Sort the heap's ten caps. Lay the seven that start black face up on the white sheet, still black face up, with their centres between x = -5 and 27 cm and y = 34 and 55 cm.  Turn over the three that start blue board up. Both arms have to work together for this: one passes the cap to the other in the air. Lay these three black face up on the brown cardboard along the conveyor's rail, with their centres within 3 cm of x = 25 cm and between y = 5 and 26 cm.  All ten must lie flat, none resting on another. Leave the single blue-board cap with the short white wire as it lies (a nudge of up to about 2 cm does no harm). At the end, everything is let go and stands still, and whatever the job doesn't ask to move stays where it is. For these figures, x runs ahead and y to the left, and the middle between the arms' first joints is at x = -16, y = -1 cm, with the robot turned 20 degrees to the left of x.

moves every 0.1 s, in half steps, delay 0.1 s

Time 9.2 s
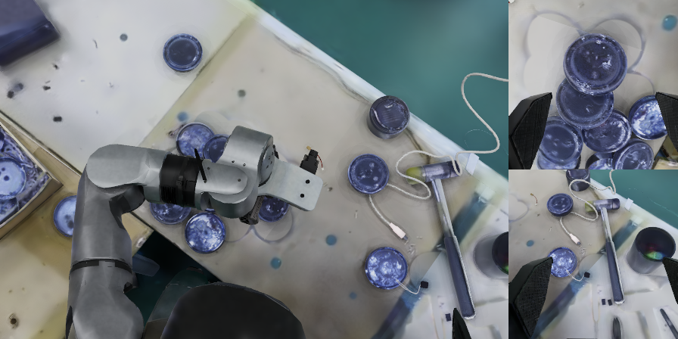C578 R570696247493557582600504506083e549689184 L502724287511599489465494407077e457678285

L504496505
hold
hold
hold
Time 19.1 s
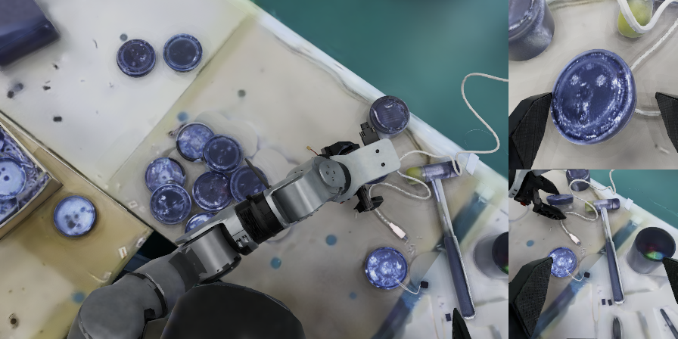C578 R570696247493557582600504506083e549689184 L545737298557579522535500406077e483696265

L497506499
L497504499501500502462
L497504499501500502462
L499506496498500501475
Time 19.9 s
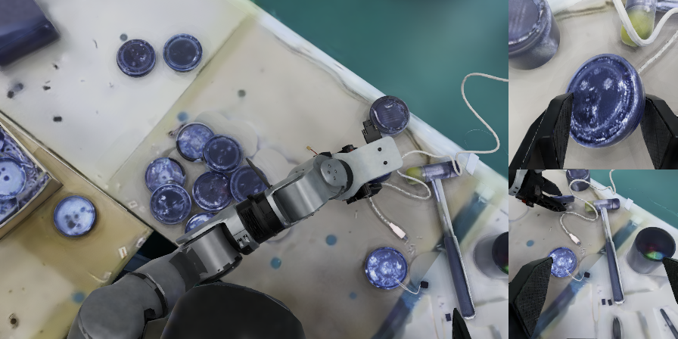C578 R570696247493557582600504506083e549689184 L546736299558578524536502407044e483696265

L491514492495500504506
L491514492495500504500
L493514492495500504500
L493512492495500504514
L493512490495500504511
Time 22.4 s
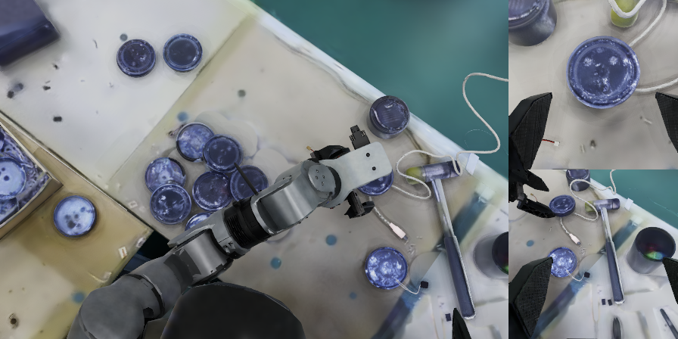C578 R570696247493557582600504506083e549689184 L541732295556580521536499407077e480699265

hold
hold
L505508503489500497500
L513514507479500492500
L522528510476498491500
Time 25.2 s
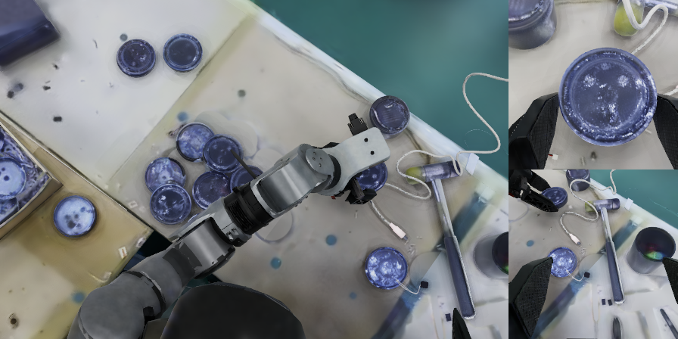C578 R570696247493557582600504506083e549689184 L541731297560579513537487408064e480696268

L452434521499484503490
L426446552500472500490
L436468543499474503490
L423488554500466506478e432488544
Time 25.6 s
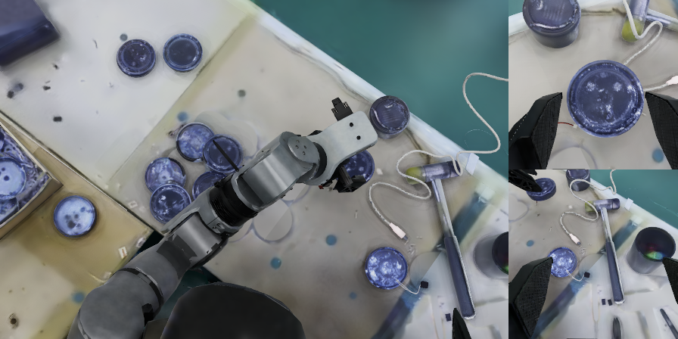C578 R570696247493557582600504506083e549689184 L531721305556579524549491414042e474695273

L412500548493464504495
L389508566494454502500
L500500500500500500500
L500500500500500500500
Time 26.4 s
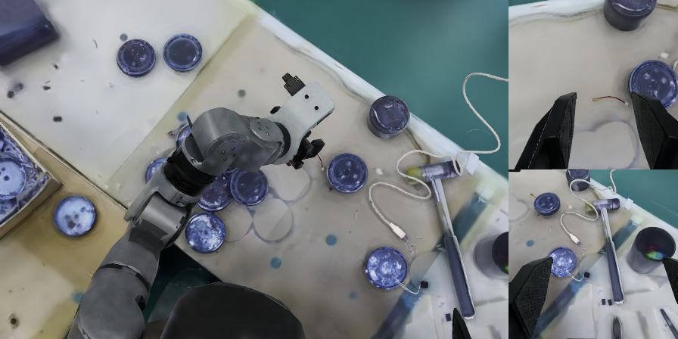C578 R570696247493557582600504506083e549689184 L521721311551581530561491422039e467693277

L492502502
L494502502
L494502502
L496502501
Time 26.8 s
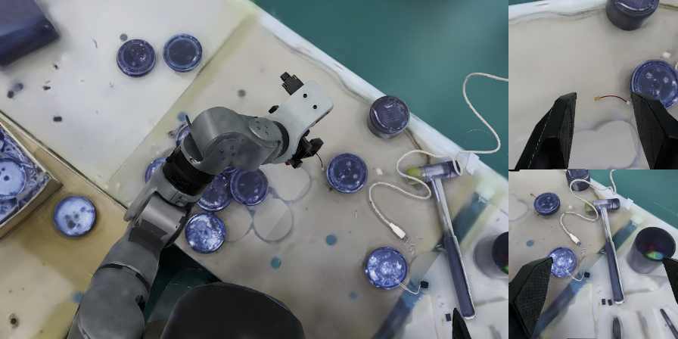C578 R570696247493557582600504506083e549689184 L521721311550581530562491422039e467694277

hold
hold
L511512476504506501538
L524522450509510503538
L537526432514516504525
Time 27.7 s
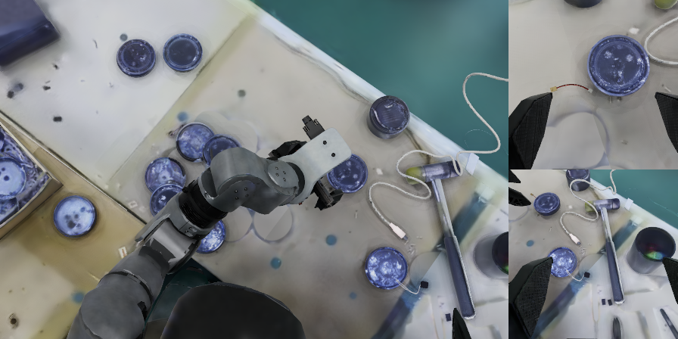C578 R570696247493557582600504506083e549689184 L527728297551580531553499415077e469701269

L508500491e491498505
L506500492
L508500491
L505500496
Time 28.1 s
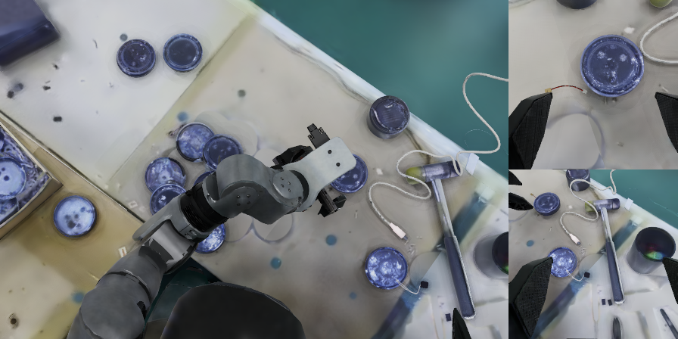C578 R570696247493557582600504506083e549689184 L528728296551580532553500415077e468701269

L503500497
hold
hold
L503500497
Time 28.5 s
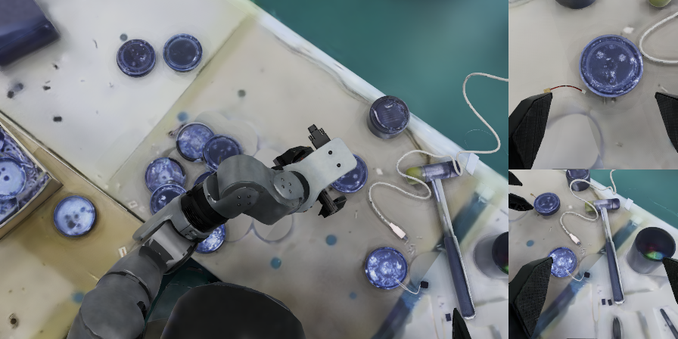C578 R570696247493557582600504506083e549689184 L528728296551580532553500415077e468701269

hold
hold
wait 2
L518518505500502500500
L537536510
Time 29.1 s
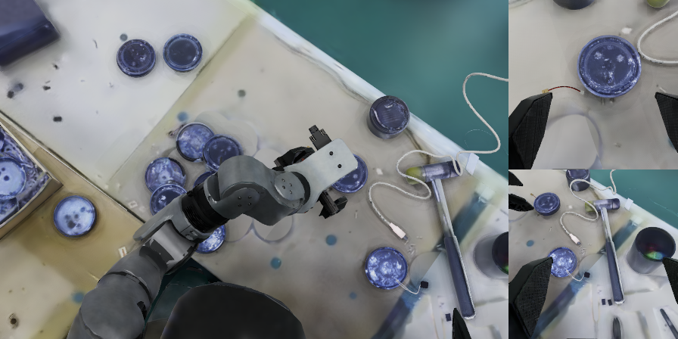C578 R570696247493557582600504506083e549689184 L529728295552580531552499415077e469700269

L539548517
L531552524
L525538519
L519528519
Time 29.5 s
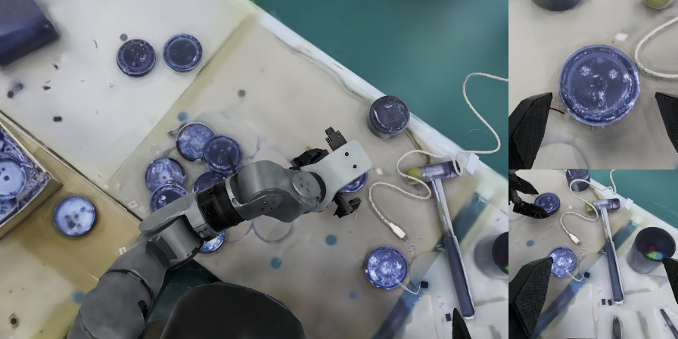C578 R570696247493557582600504506083e549689184 L536737297552580530552499415077e471699270

L509514514
L503506510
L500498506
L500496506
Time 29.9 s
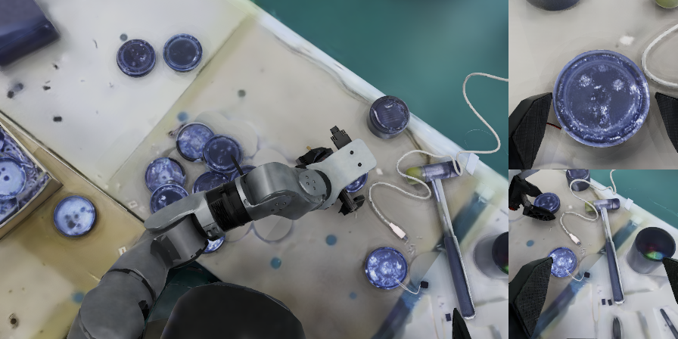C578 R570696247493557582600504506083e549689184 L537739298551580530552499415077e472698271

L500496506504500499463
L500496506504500499463
L499496504504502499475
L497498505503500501476
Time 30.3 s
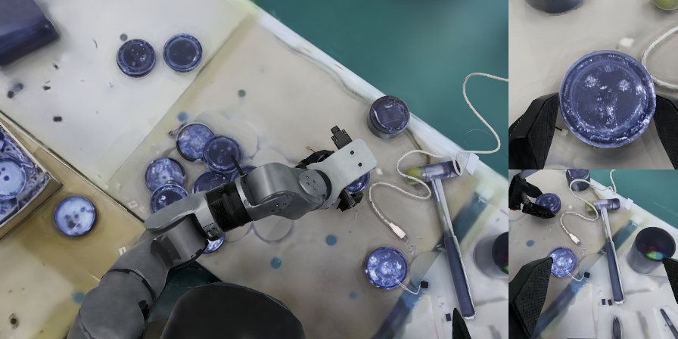C578 R570696247493557582600504506083e549689184 L537738299552580531552500415064e472698271

L499500503502500499476
hold
hold
hold
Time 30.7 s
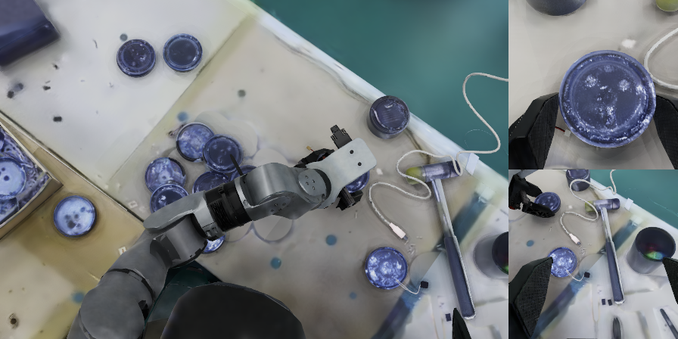C578 R570696247493557582600504506083e549689184 L537738299552579532552500415064e472698271

hold
L498468501
L496438501
L461426531498484501490
L429434556496470499490
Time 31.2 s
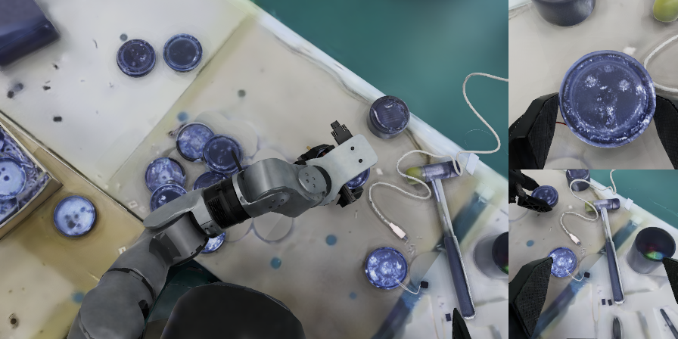C578 R570696247493557582600504506083e549689184 L535731301550579534554502416064e471697272

L399460578496458499490
L379484588496454499490
L370496587497454499490
L371496582499454496490
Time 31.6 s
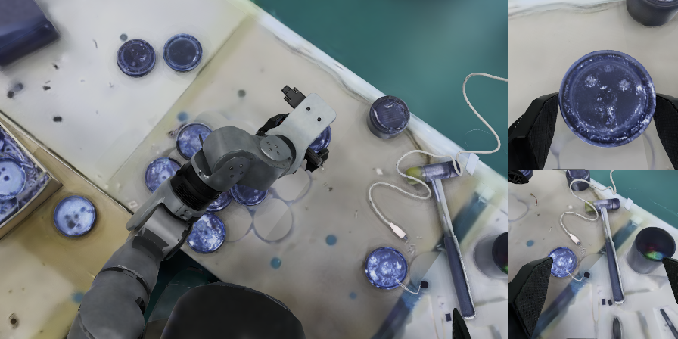C578 R570696247493557582600504506083e549689184 L511727318537580547577502436064e462697274

L369494577499456496490
L366494575499456496490e428484510
L363494570499456496490e427480508
L363500564496456495490
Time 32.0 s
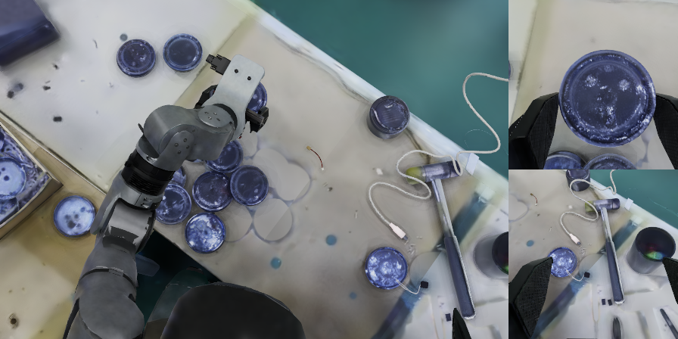C578 R570696247493557582600504506083e549689184 L486726331522580556591503459064e451696275

L360502556496454495490
L354500556498452494490
L348500550499450496490
L342498550499450498490
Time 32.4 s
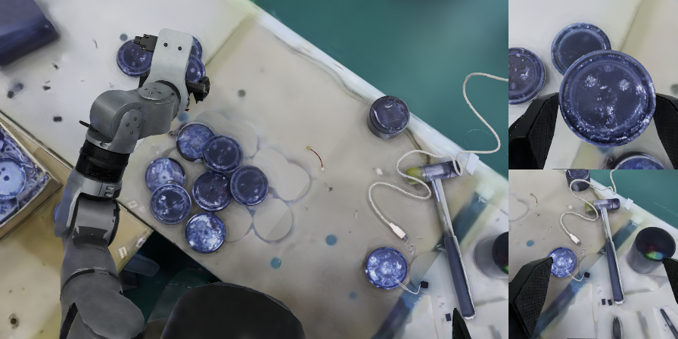C578 R570696247493557582600504506083e549689184 L462727340508580559599501485064e442691275

L341500541499448498490
L338500538500446500490
L358512530502452499490
L372526521500456500490
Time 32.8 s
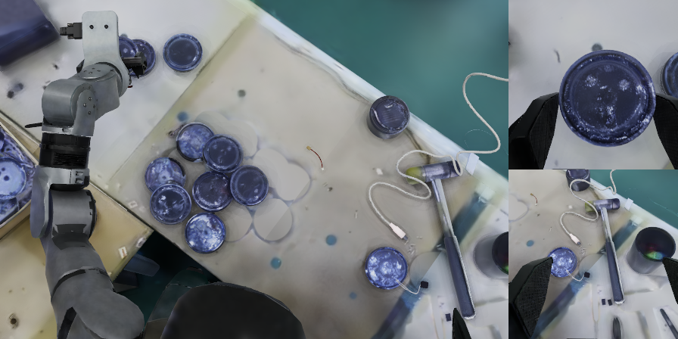C578 R570696247493557582600504506083e549689184 L440727346493580559599500511064e438687276

L414548512500470500490
L444560507499482503490
L469554501499492504490
L480542498
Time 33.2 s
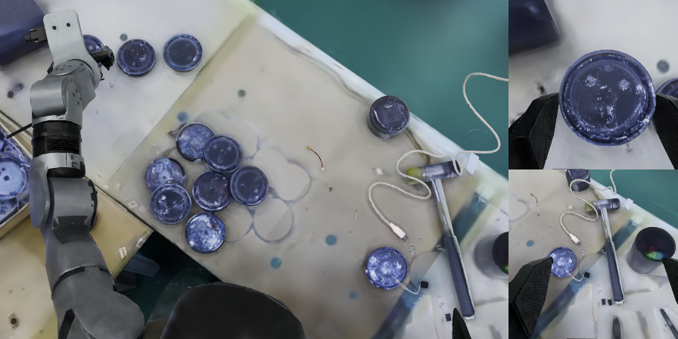C578 R570696247493557582600504506083e549689184 L430737348486580558597499524064e440684279

L484522497
L489508497
L491500499
L493500498
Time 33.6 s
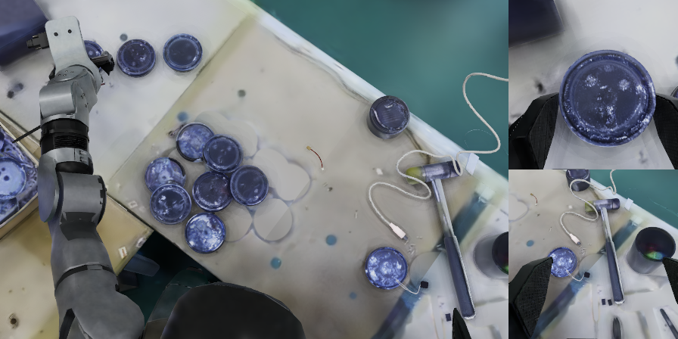C578 R570696247493557582600504506083e549689184 L429739348485580558597500524064e442684280

L493500498
L493500498
L493500498
L493500498
L496500499
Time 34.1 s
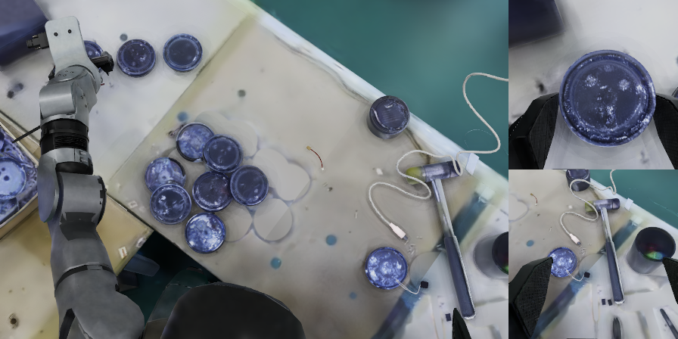C578 R570696247493557582600504506083e549689184 L429739348485580558597500524064e442684280

L496500499
hold
hold
hold
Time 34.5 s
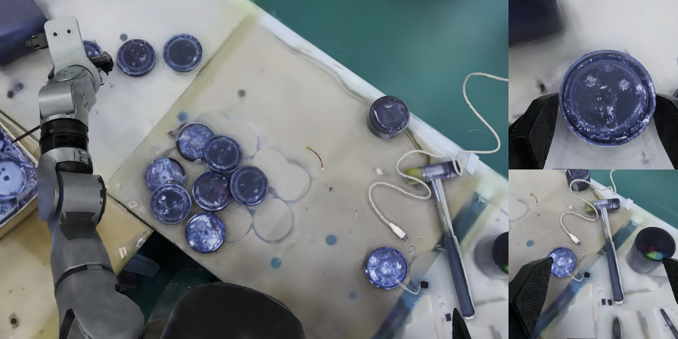C578 R570696247493557582600504506083e549689184 L428739348485580558597500524064e442684280

L497500499500500500514
L497500499500500500514
L500498500500500500511
L503498503
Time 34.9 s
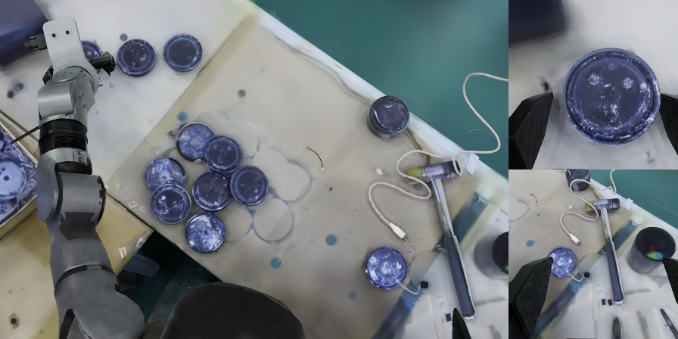C578 R570696247493557582600504506083e549689184 L428739348485580558597501525077e442684280

L503498503
hold
hold
L504468499
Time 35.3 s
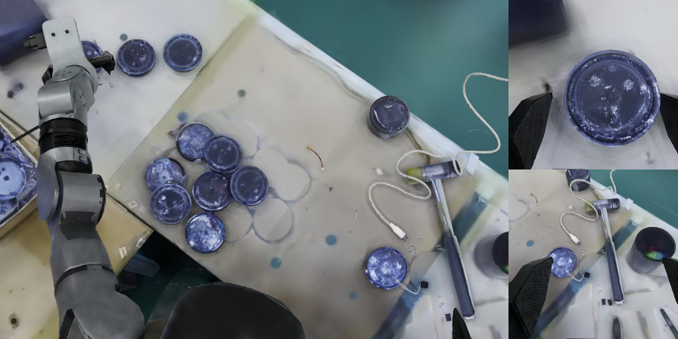C578 R570696247493557582600504506083e549689184 L428739348484580558597501525077e441684279

L506438498500502500500
L534424494497526497500
L560430490494550495500
L574460477489568499500
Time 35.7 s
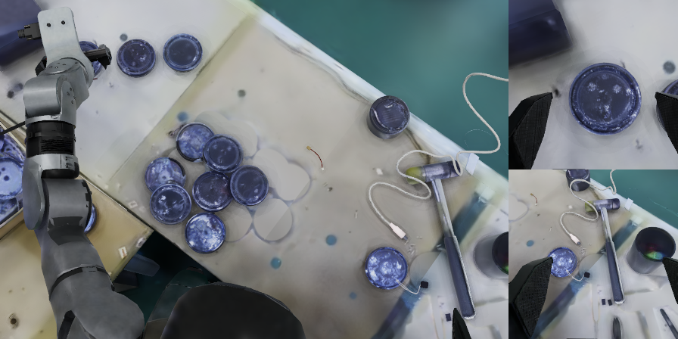C578 R570696247493557582600504506083e549689184 L430728347490580559599503513077e437683278

L582484468487572500500
L584498461486574502500
L581498458486572502500
L580498454487572504500
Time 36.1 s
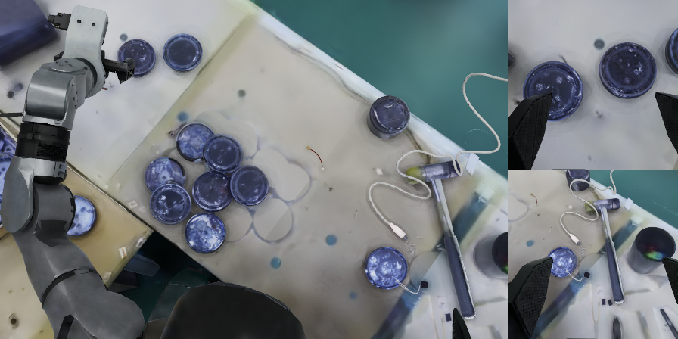C578 R570696247493557582600504506083e549689184 L445725341515585551595503468077e433680276

L581496451489572504500
L583492449490572503500
L584492446490572503500
L585492442490572501500
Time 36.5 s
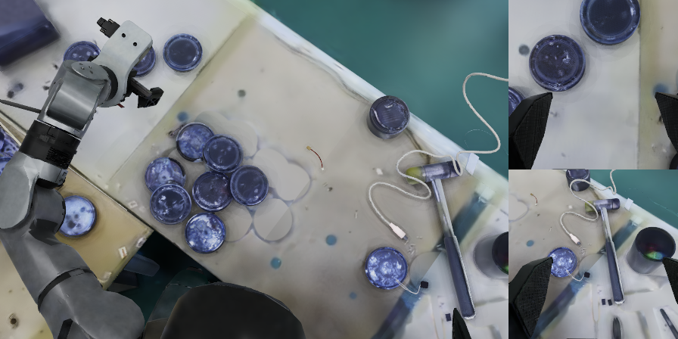C578 R570696247493557582600504506083e549689184 L460725332532588534572501431077e432677276

L581492439490572501500
L580492433490572503500
L578490429490572503500
L575492424490570503500e516504510
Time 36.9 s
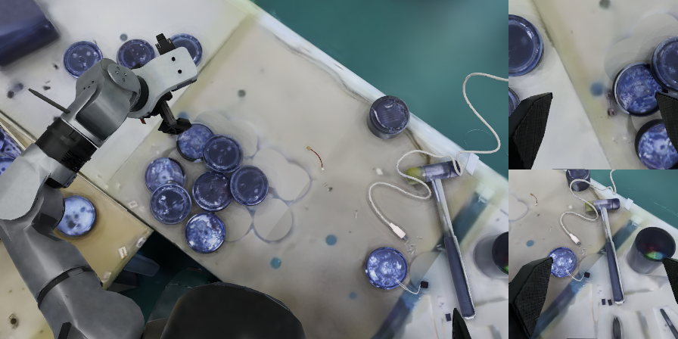C578 R570696247493557582600504506083e549689184 L474724320541591511535496406077e433675278

L576494422490570501500e523510512
L572496423492570500500
L565496425494566500500
L554500433494558500500
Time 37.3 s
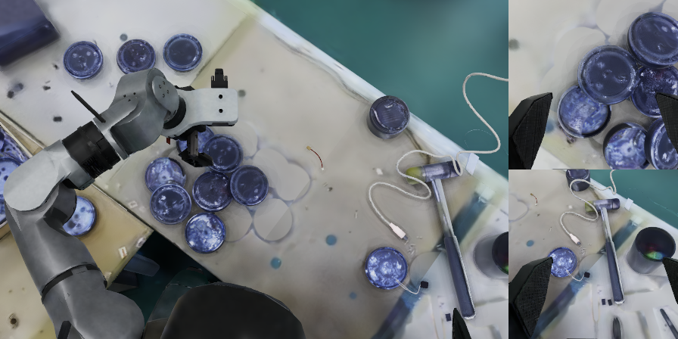C578 R570696247493557582600504506083e549689184 L486724305539591487493489401077e437676280

L547502441496548499500
L532500461497534499500
L525498471497526497500
L517496488499514496500
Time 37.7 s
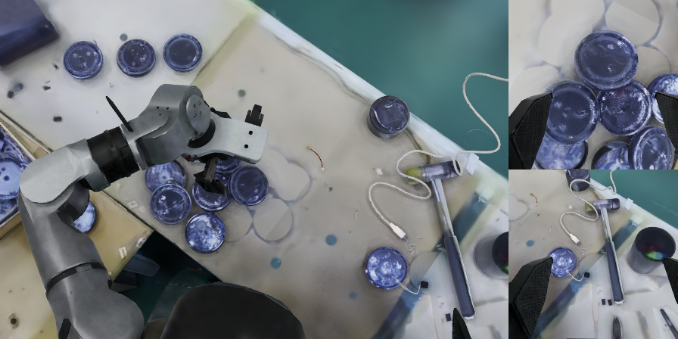C578 R570696247493557582600504506083e549689184 L491725296533591475470485406077e440676281

L514494498501506496500
L508492506
L509490508
L509490508
L509490508
L507492508
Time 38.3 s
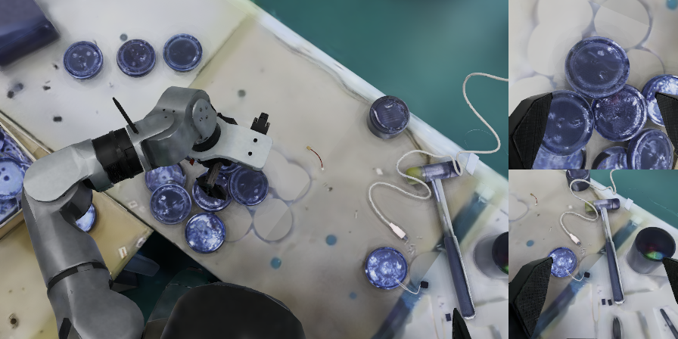C578 R570696247493557582600504506083e549689184 L492725295532591474466485407077e441676282

L506494506
L503496503
hold
hold
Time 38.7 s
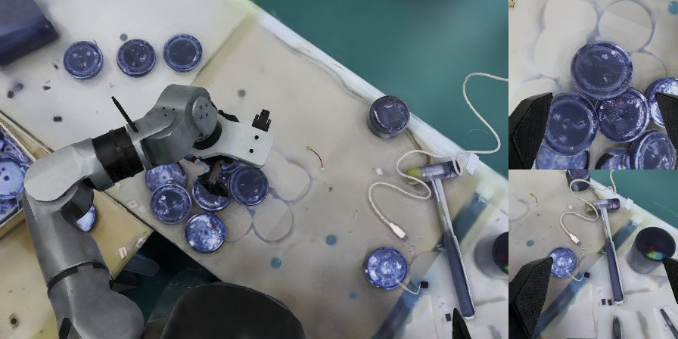C578 R570696247493557582600504506083e549689184 L493725295534591475467486407077e441677282

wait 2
L506524494497504503500
L515548487494510508500
L518564484494510508500
L512566484496508508500
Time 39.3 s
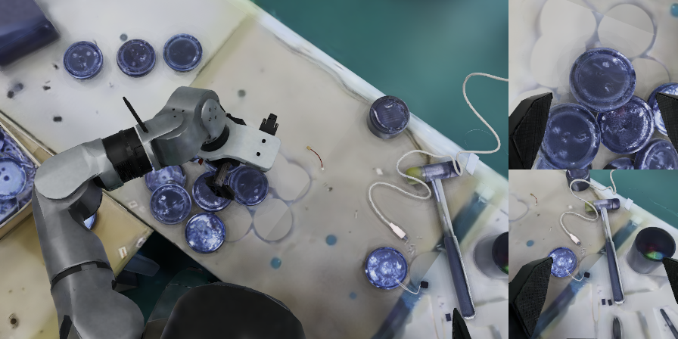C578 R570696247493557582600504506083e549689184 L496731293530591470463483409077e444679282

L505552488
L505538490
L500522494
L500512494
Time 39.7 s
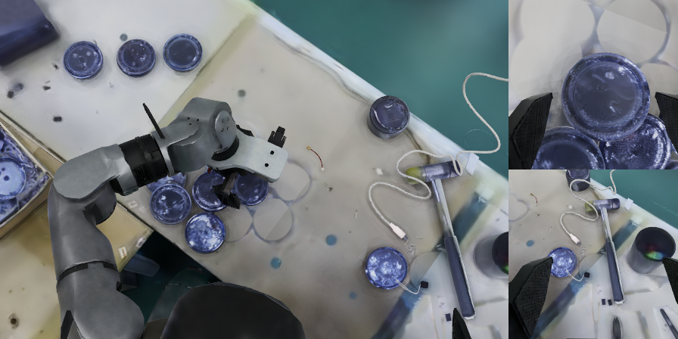C578 R570696247493557582600504506083e549689184 L497736292529591470462482409077e447682282

L497508497
L499506496
L498506494498500501463
L498508494500500500463
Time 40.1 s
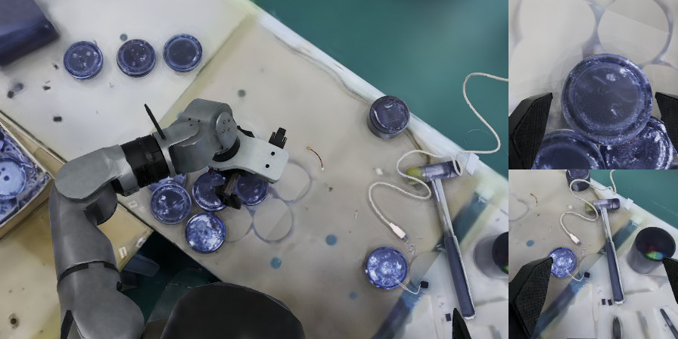C578 R570696247493557582600504506083e549689184 L497737292529591470462482409064e447683282

L499506496500500500476
L499504496500500500476
L499504496498500501476
L499504496
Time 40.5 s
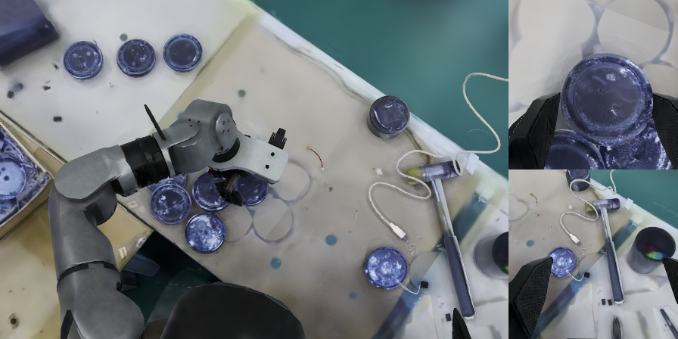C578 R570696247493557582600504506083e549689184 L497737292529591470462483409064e447682282

L499504496
L499504496
L499504496
L499504496
L501476497
L501448497
L496422526501482497490
L492410555504466492490
L477434581507448489490
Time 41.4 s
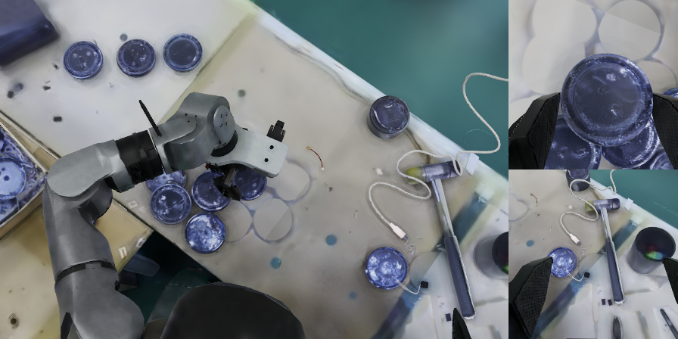C578 R570696247493557582600504506083e549689184 L495728297531592475470485406064e445679283

L465460589509438489490
L452482593511432488490
L445488591513430488490
L441488586512432486490
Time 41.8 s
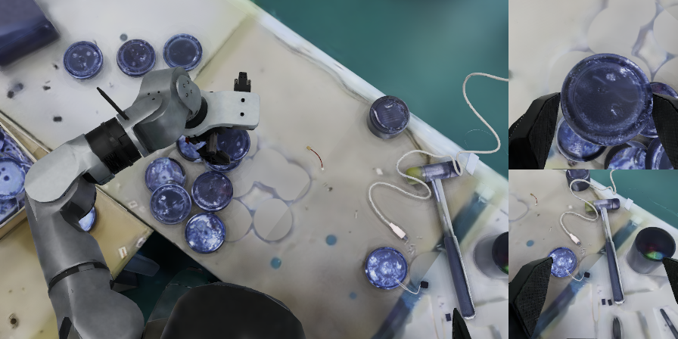C578 R570696247493557582600504506083e549689184 L487725311541591494506491401064e440677281

L438486582512432486490
L434484575514432485490
L432484570514432485490
L431482559514432485490
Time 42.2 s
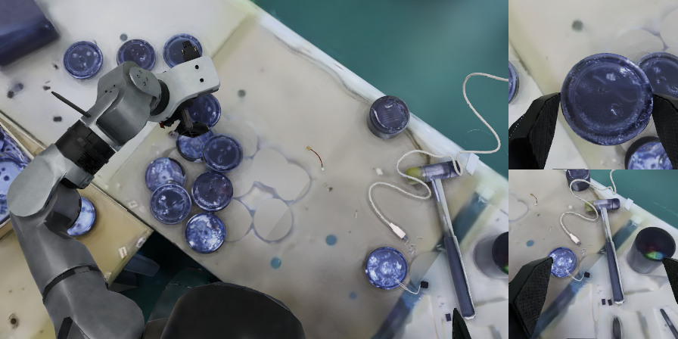C578 R570696247493557582600504506083e549689184 L476726323544588518544496410064e435680277

L431480555515432487490
L432484544515434487490
L439488538515438487490e494542473
L451510526515448487490e501554468
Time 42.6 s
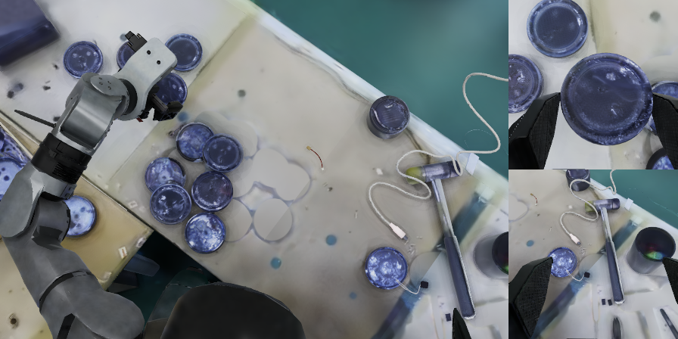C578 R570696247493557582600504506083e549689184 L463728330537583541578497437064e431686272

L456526520514454491490
L460534519514468498490
L483536518511484496490
L491528518508494500490
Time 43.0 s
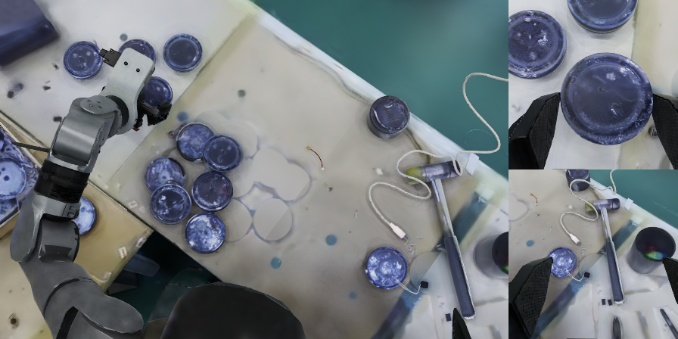C578 R570696247493557582600504506083e549689184 L458735331531581550587496451064e432693268

L495524512
L498512507
L501502504
hold
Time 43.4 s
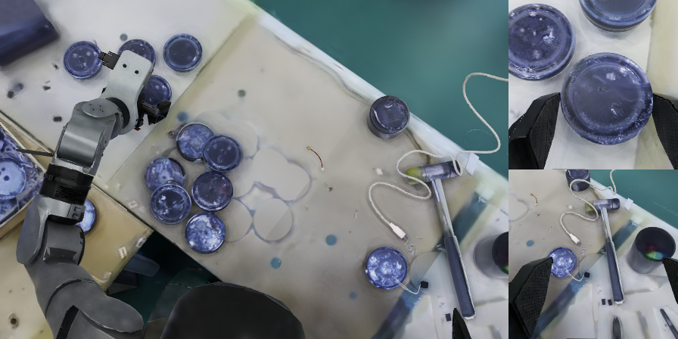C578 R570696247493557582600504506083e549689184 L458737333531579552588497453064e433695267

hold
hold
L500500500500502500514
L500500500500502500514
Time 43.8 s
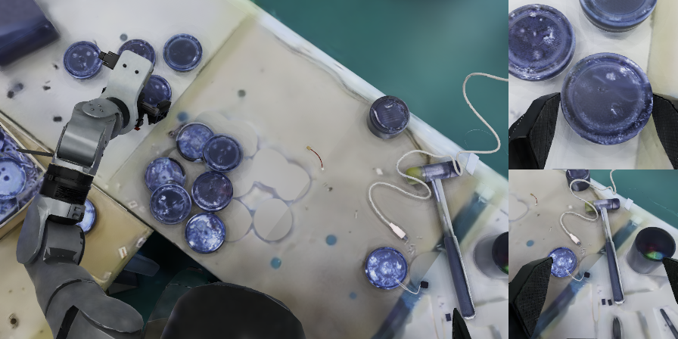C578 R570696247493557582600504506083e549689184 L458738333530580552588497453065e433695267

L500500500500500500512
L501496502
L499496503
L501496502
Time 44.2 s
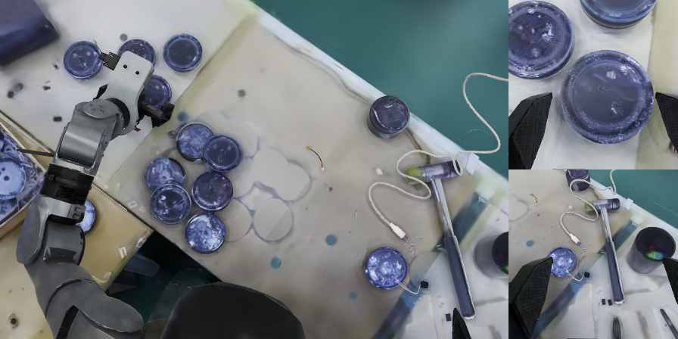C578 R570696247493557582600504506083e549689184 L458738333530580552588497453077e433694267

hold
L500468500
L502440499
L526428469503498503500
L554432437504498505500
L579454404506498506500
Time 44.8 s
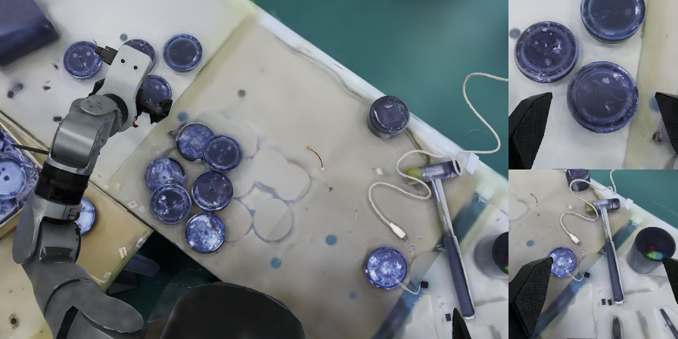C578 R570696247493557582600504506083e549689184 L461728329528579554589500454077e434695266

L583472390506496513500
L586488385505498511500
L594490385504502507500
L585496396504502505500
